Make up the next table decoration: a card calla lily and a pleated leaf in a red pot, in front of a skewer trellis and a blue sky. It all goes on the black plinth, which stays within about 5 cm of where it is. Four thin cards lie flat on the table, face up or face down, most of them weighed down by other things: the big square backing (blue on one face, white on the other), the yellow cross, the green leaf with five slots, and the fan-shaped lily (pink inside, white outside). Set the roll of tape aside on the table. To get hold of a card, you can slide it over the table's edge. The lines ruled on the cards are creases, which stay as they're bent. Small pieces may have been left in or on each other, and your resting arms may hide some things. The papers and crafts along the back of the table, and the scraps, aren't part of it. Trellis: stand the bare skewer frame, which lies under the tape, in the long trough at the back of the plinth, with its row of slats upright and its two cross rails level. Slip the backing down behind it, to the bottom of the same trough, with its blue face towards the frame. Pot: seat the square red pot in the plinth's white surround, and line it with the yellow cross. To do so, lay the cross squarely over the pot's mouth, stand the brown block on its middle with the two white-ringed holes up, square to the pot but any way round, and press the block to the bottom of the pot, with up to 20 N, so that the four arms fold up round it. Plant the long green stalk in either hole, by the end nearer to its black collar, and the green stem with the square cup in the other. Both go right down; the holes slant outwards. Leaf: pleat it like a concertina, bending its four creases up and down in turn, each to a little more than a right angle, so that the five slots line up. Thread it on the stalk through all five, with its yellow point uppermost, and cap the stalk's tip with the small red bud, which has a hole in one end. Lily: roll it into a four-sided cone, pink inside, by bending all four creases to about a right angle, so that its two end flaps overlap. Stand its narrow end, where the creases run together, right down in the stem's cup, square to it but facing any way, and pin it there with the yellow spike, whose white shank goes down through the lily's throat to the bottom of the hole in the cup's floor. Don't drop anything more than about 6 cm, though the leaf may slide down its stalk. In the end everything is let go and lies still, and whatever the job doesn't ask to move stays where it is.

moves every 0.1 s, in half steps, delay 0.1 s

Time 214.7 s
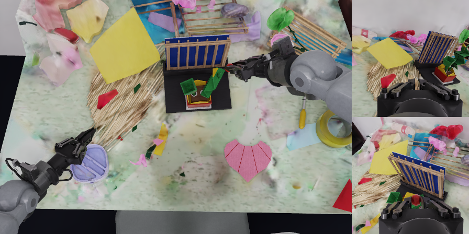C574 R540770366449577537578523558022e635671278 L443791326555535576583466455009e378711202

R485502491e489482507
R487502493500496502490e487480507
R492500495
hold
R500496504
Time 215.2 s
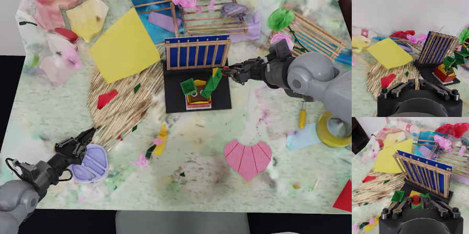C574 R537771364447577536576525560022e633669279 L443791326555535576583466455009e378711202

R500496502
R500496502
hold
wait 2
R498504504
R495506506
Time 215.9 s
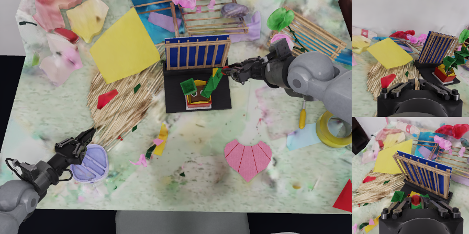C574 R537770365447576536576525560022e633669280 L443791326555535576583466455009e378711202

R496512504500502500490
R494512501
R494514499
R494514499
R496514500e489492509
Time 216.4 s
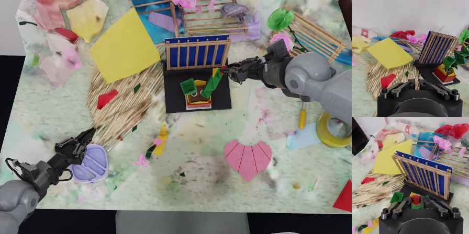C574 R536772366447576537576525560022e632669281 L443791326555535576583466455009e378711202

R496514498e489492509
R496514498
R496512500
R498510498
R500508496
